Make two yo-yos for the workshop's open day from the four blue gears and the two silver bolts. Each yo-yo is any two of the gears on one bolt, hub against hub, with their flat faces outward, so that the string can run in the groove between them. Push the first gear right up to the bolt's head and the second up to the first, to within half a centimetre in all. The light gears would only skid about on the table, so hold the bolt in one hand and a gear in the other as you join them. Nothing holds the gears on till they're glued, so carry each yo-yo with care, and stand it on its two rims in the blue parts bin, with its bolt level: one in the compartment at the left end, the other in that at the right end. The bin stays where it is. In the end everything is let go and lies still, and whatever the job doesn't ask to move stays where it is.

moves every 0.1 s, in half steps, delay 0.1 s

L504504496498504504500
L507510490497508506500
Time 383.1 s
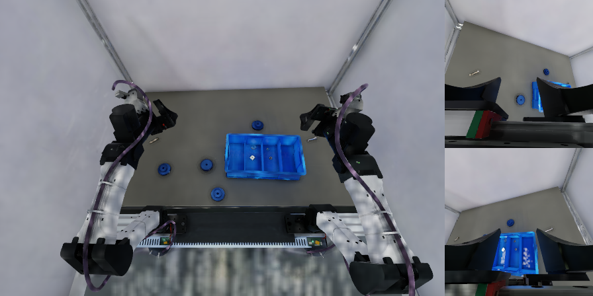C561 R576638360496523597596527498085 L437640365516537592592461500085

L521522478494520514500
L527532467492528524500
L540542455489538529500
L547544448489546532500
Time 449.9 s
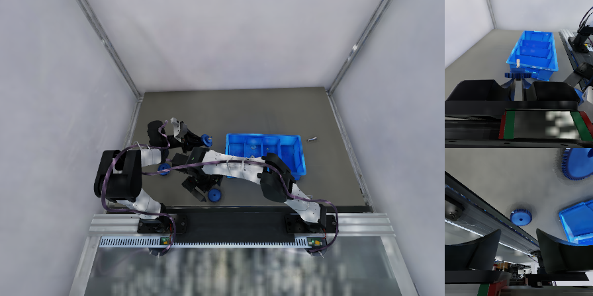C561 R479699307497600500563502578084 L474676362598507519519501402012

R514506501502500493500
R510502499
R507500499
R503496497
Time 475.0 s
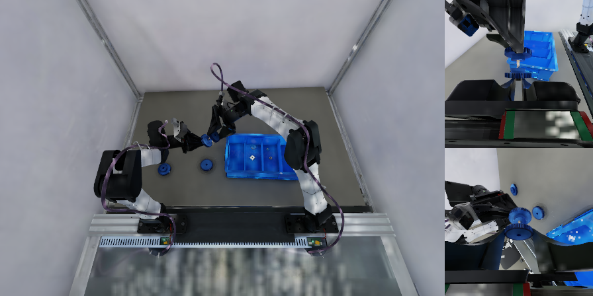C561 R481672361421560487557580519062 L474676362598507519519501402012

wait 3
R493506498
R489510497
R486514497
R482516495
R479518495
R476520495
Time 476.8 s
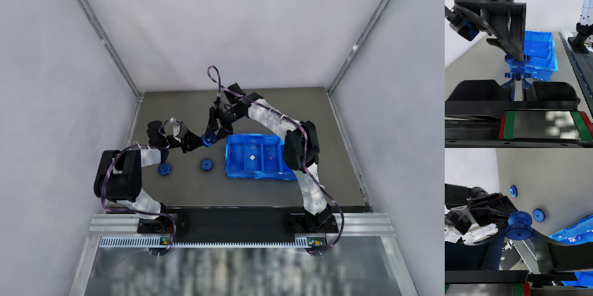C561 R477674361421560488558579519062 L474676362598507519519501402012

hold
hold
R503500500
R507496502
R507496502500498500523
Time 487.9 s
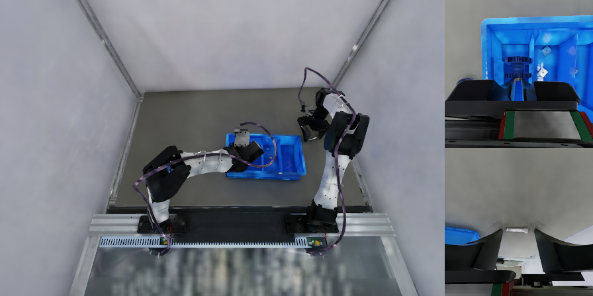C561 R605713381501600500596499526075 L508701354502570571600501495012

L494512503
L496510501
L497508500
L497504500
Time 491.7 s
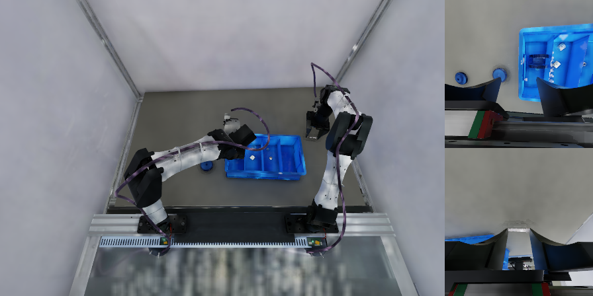C561 R605709382501600501597499474050 L492682351492580560599513496083

R501502499499600501490 L403468484475504515500
R502512496499574501490 L403476481473506512500
R503518500500548500490 L405484479473506509500
R503522503501526499490 L403490478471508507500
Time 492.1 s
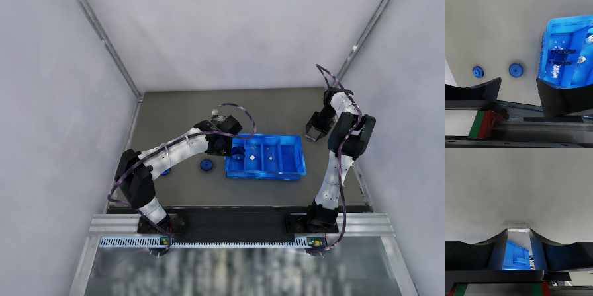C561 R604710381500600498579498438050 L477680351485586549598520495083

R503514509504514499490 L400500475470508506500
R504510507506508497490 L399508471469510504500
R505508506504506499490 L402510471469510502500
R504506504 L405512471469510499500
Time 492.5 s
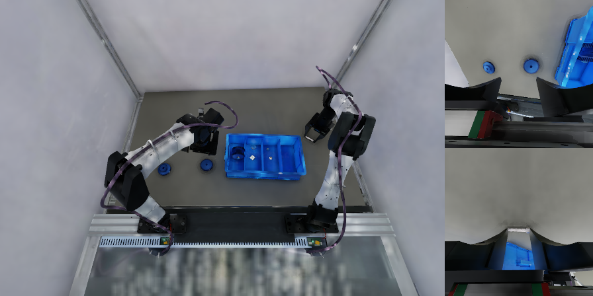C561 R604712381500600498574498433050 L462680350482591536597522493083

R505500506 L410512474470510497500
R505500506 L412514473470512495500
R505500506 L415520473473512492500
R505500506 L415524473475512488500
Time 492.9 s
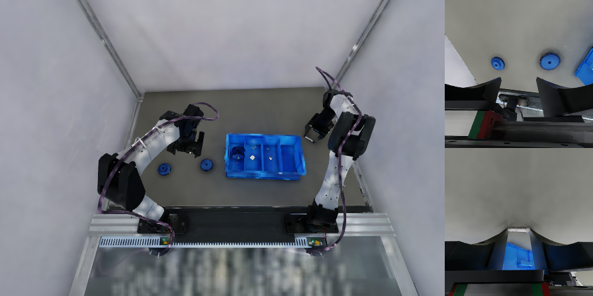C561 R604712381500600498574499432050 L446684348482596523598520491083

R506500503 L419526474478512485500
R506500503 L450516481486512488500
R506500503503500497523 L454516485489514485500
R506500503502500496523 L449520490489512483500
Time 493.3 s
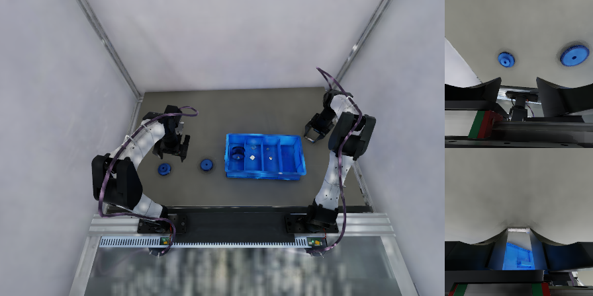C561 R604713381499600498573499432050 L433688346486598511598515489083

R506500503502500496521 L432528489485510481500
R504494502 L447522492489508485500
R503494497 L455536493489512485500
R503494497 L459550491488514484500
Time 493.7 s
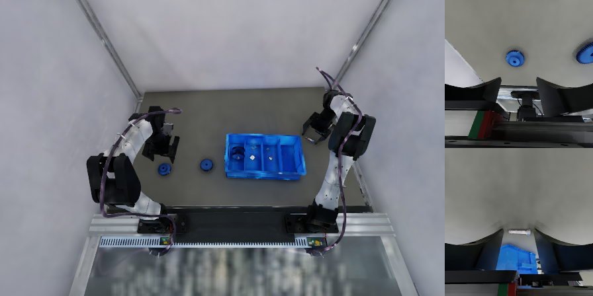C561 R604713382500600500573500431071 L422691344492600505599508489083

R501494499 L464550490489510485500
R500478497 L469548493492506488500
R499464499 L487542498497508491500
R499450499 L501528501499510493500
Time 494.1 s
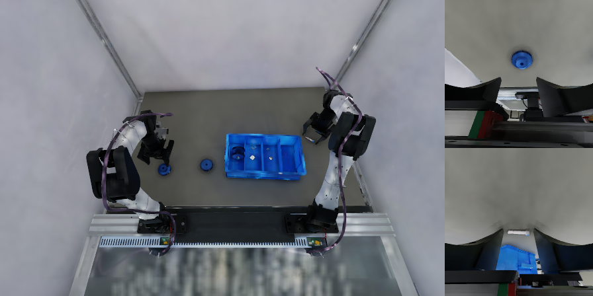C561 R605713382501600500573499431071 L415698343497600499599503487083

R499438501 L506520500500508494500
R497450497500454500500 L508512500500506494500
R496460496499408501500 L509508497500504494500
R496474493499368501500 L509508495
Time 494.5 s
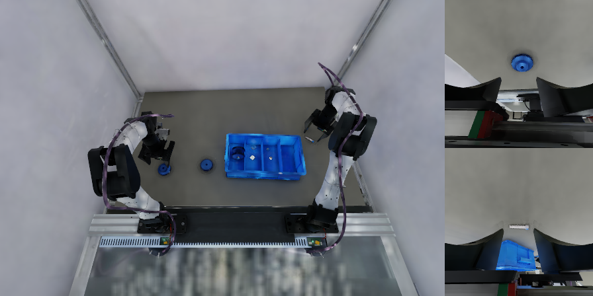C561 R606708383502600500577499436071 L415700344498600499599502484083

R495482494499346501500 L509506495
R489494494496334501500 L507506496
R487494495496330501500 L506504497
R489496497496328501500 L503502497
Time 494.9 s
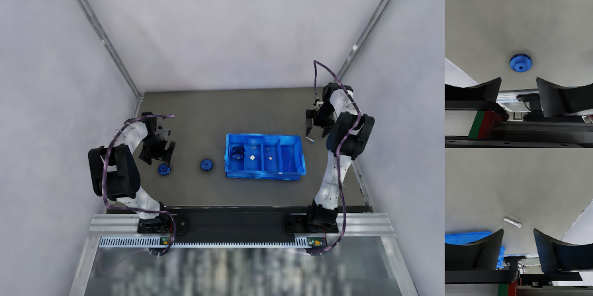C561 R607706382502600501600498496071 L416700344500600499599500483083

R492494494496328501500
R494486500508372506460
R497480508518416511460
R497476514530454521472
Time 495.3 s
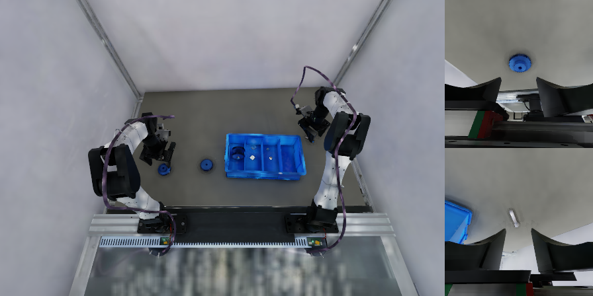C561 R606708378500600497579502561046 L416701343500600499599499483083

R492480515538474530500
R493486510542484540500
R494486511545490543500
R489484518549490544500
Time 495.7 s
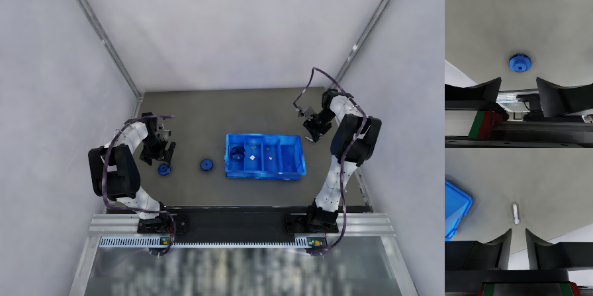C561 R608706376490599508572501569032 L416701343500600499599499483083

R482484522551490546500
R478484523552488547500
R478480523552488547500
R478478523553488546500
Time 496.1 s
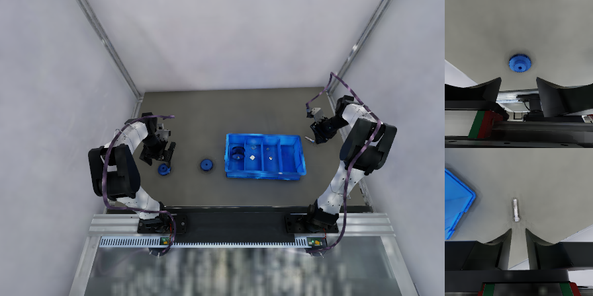C561 R609707375473593525572502569032 L416701343500600499599499483083

R478474523555490547500
R476478525549488539500
R476482527544488533500
R475484526537488525500
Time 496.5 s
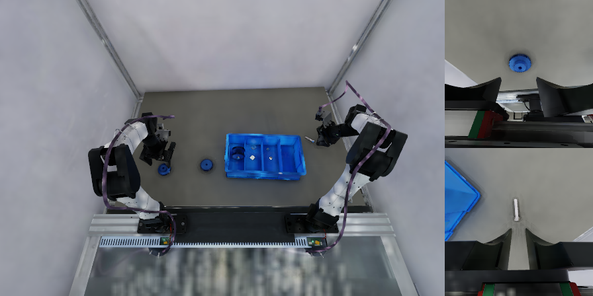C561 R610707374459582540573503569032 L416701343500600499599499483083

R474488524529488520500
R478492520522490515500
R479490519518492511500
R481492515515492510500
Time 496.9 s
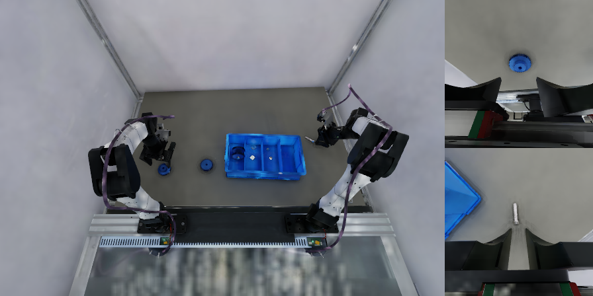C561 R609708376454576546571501570032 L416701343500600499599499483083

R480492511512494510500
R480490511511492512500
R480490508511492512500
R480490508511494512500
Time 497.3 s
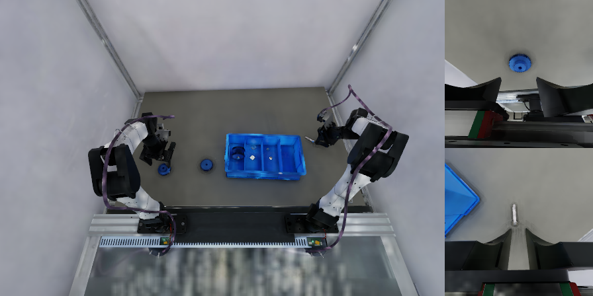C561 R609708376454575547571500570032 L416701343500600499599499483083

R481492506510494510500
R486494505507496507500
R491494505505496506500
R496494504
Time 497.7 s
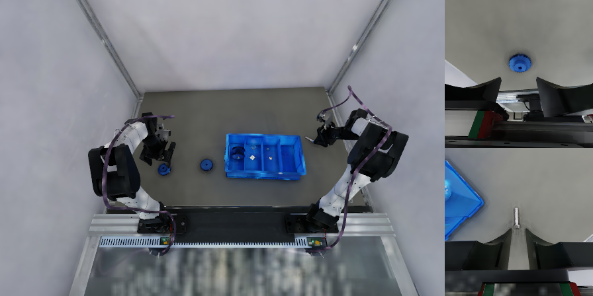C561 R607707377450572548569500572032 L416701343500600499599499483083

hold
hold
hold
hold
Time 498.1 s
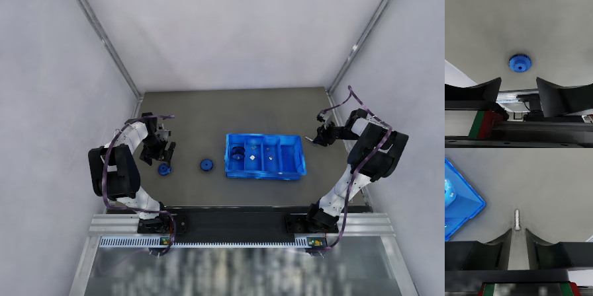C561 R606707377448570549569500573032 L416701343500600499599499483083

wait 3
R501508499 L503516503
R499516499 L506534503
R499516499 L506534503
R499520499499500499500 L504542502
R496524496 L503542506
R493528493496498498500 L504546504
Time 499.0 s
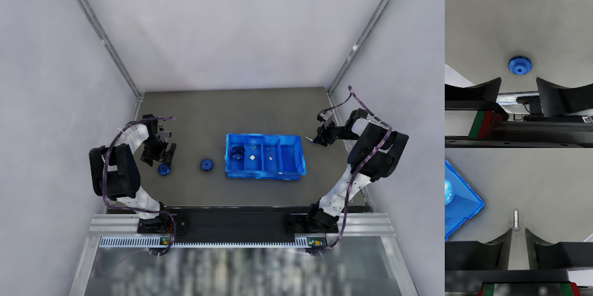C561 R606707378448570550569499573032 L416704343500600499599500483083

R493528493 L504544504
R493528493 L504536504
R493528493 L504532504
R493528493 L504532502
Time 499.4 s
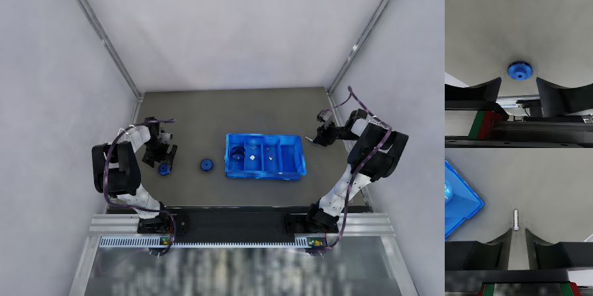C561 R606707378449570550568498573032 L416708344500600499599500483083

R493526493 L504534499
R493526493 L504534499
R493526493 L504528499
R495524494494498500500 L504522502
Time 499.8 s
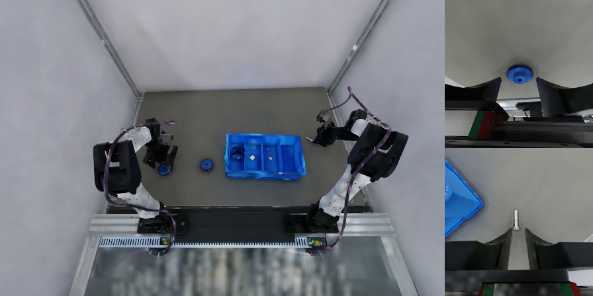C561 R606708378449570550568498573032 L416711344500600500599500483083

R497520494 L504516499
R502514496 L504516499
R501506499 L506514497
L504516496
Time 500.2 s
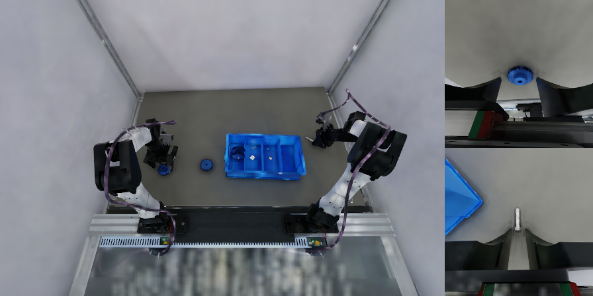C561 R606711377448570548568500573032 L416711344500600500599500483083

L504514496
L503508497
R500498500500500500468 L503502500500500500460
R499498501500500500468 L501500501501500501460
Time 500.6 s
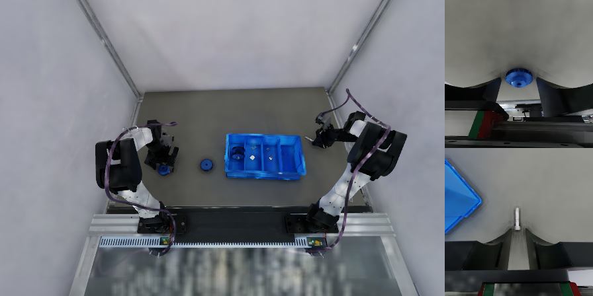C561 R606711377449571548568500573026 L417713343500600498599499484078

R499498501500500500481 L501498501500500500460
R499498501500500500489 L500498500500500500460
R499498501500500500489 L500498500500500500460
R499498501500500500489 L500498500500500500460
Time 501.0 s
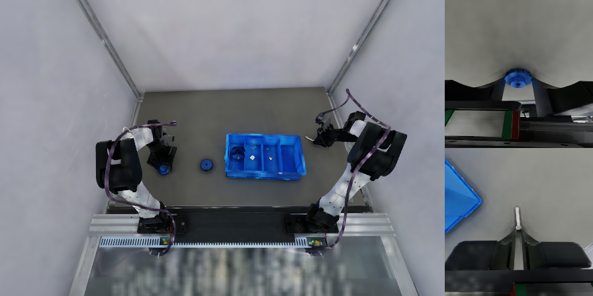C561 R606711377449571548568500573012 L417713344500600499599499483061

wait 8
R500498500500500500515
R500498500500500500515
R500498500500500500514
hold
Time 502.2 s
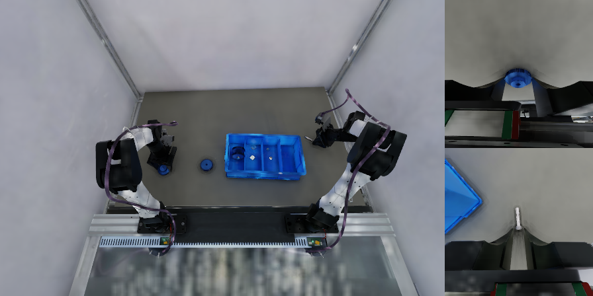C561 R606711377449571548568499573024 L417713344500600499599499483061

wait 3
R500494500
R499490501
R497492506500494500500
R494494508500486500500
R494496511501484501500
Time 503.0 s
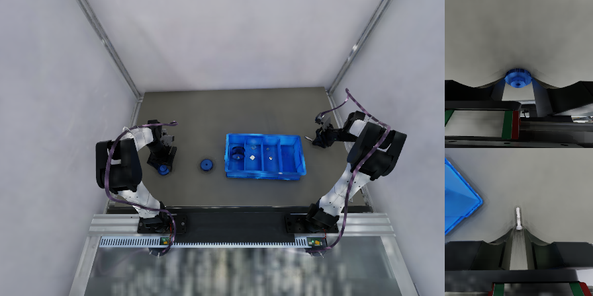C561 R606710377448571548568500574025 L417713344500600499599499483062

R493508504500486503500
R489514494498490504500
R489510494498494504500
R492504497
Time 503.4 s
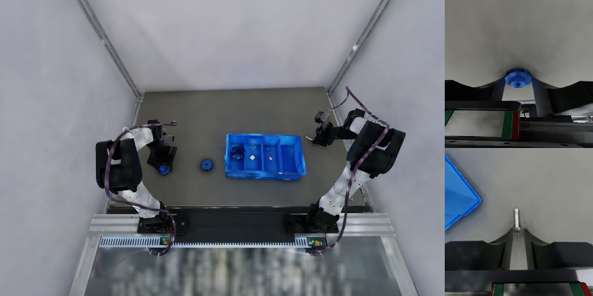C561 R606710378447572545564499577025 L417713344500600499599499484062

R492504500
R493502498
R493502498
R493504498
R493502498
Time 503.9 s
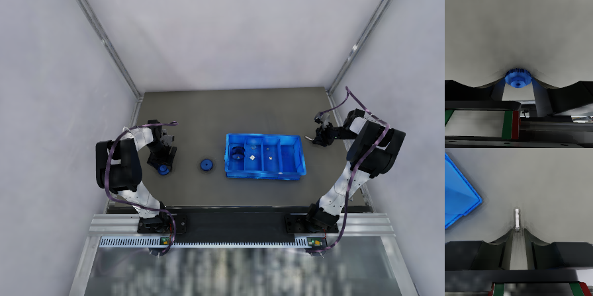C561 R606711378447572545563499578025 L417713344500600499599499484062

R494502500498498504474
R494498500500498503474
R496500501500500503484
R497500500500500500489
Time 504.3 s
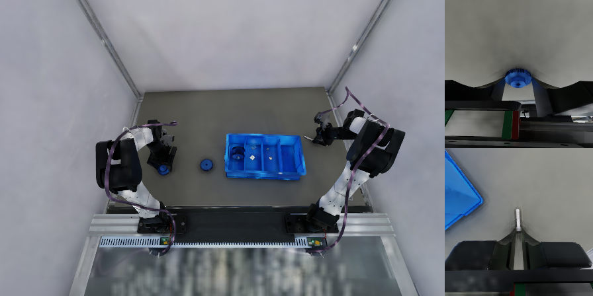C561 R605711378445571544562500578012 L417713344500600499599499484062

R499500501500500500489
R500500500500500500489
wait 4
R501482501 L499490501
R500466500 L499482501
R486430497503500503490 L501460501
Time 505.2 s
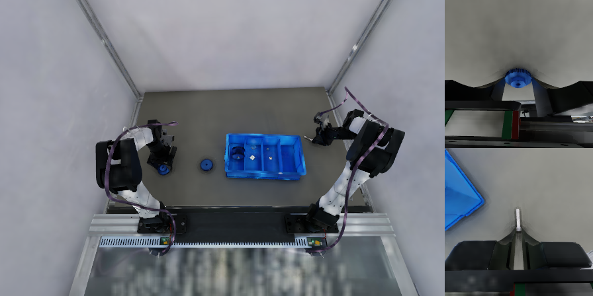C561 R605711378445571543562500578012 L417713344500600499599500484062

R473394495508498503490 L506442497500500497490
R443366485517494506490 L520426495499500490490
R419342483525490509490 L534420490498500483490
R433376486521492508490 L533446486494500484490
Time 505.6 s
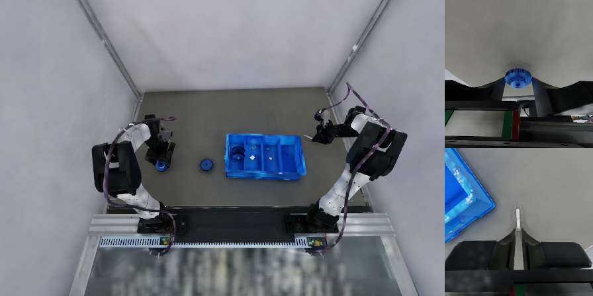C561 R601701376442569543560500580012 L417705346501600502599500484062

R434408476514494512490 L543462479492500480490
R440436471507496513490 L548472478491500476490
R435438465507496513490 L556468481493500471490
R444438472508496509490 L548470491495500474490
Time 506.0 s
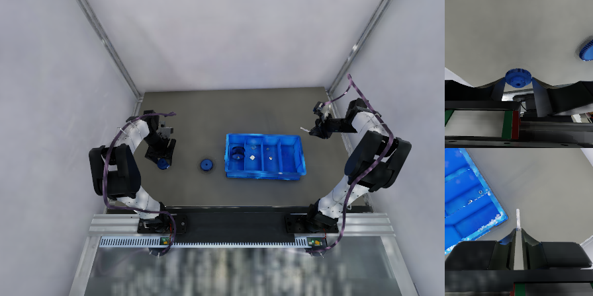C561 R591687375437563546556496582012 L422699345508600500598492483062

R440426476514496509490 L551466493497500473490
R439428475512494510490 L557466491495500472490
R428432469512494513490 L564462490496500469490
R419444466512492513490 L570460490496498466490
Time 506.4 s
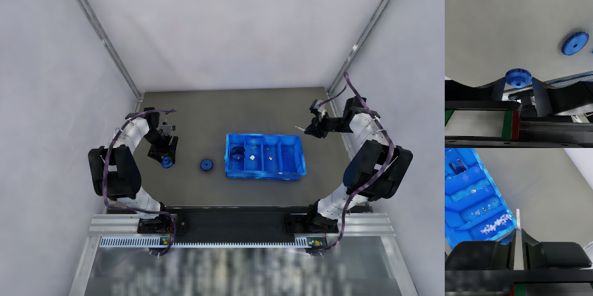C561 R583679372433558546553494584012 L428695345518598499597482483062

R412462458511492515490 L571458489497498465490
R417474460511492515490 L570456490496498463490
R418486464511492515490 L570456490496498463490
R422492469514492515490 L568456491496500463490
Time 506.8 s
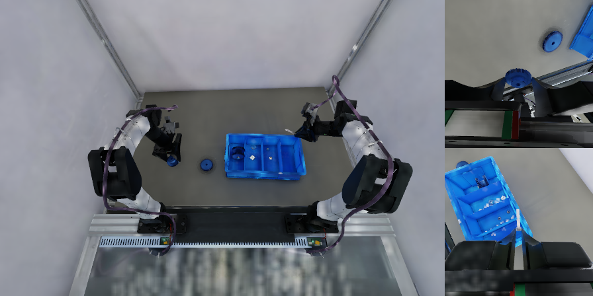C561 R569675364427553543548496588012 L436690345530595498594470484062

R420496470515492513490 L570456490494500464490
R443490482515496510490 L556464489495500472490
R443488485515496510490 L555464492497498470490
R440488485517496512490 L557462491496498469490
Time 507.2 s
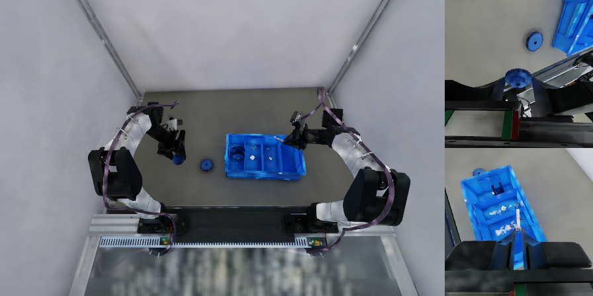C561 R557678357421548538543498590012 L444685344541591497590459484062

R425496474515494513490 L564458493496498466490
R441492481514496512490 L554462494497500470490
R442486488517496512490 L555460495498500469490
R441486492518498513490 L557458494497500467490
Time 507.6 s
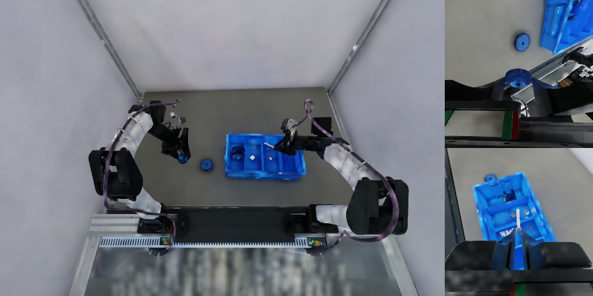C561 R546680351417543534538500593012 L450682344550586496585450485062

R424492480516494515490 L563452494497500465490
R442488488515496513490 L554458494498500469490
R443480498516498515490 L555458492498498469490
R439476505518498516490 L557456494497498467490
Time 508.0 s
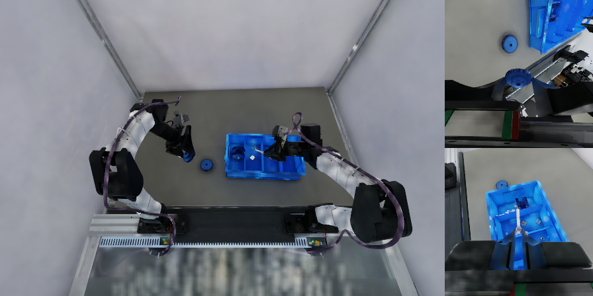C561 R535682346412537528531502595012 L457678344559581495580441485062

R421480494516494518490 L564450495497498465490
R439482499514498515490 L554458496498500469490
R442484508512500516490 L554458496498500469490
R437486509511500517490 L555458498500500467490
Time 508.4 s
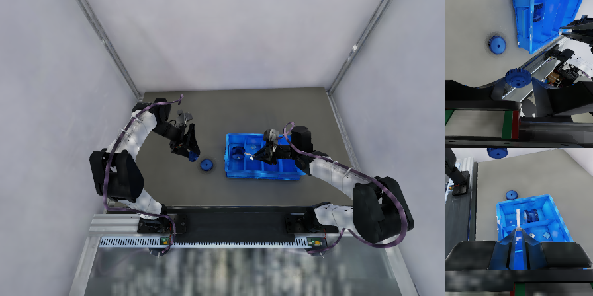C561 R524681341407529521522501597012 L463674343566575494574434487062

R419488501511496520490 L561454501500500465490
R438486503511498517490 L552460503501500469490
R443480509512502519490 L549468503502498473490
R447472514513504520490 L545476505502498476490
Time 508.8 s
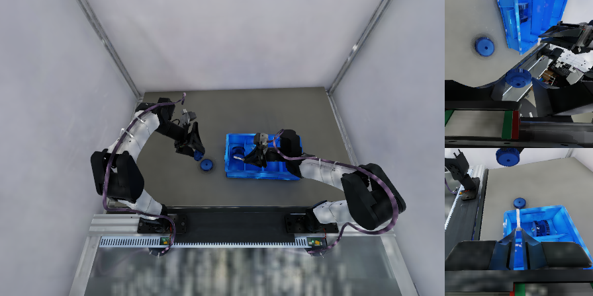C561 R513682338404523513514504599012 L470671342572569492568427489062

R442476508512502519490 L545480505504500477490
R447480508511502517490 L541486500502500479490
R460478513512504516490 L534492498501500480490
R467474517512506516490 L531500496499500482490
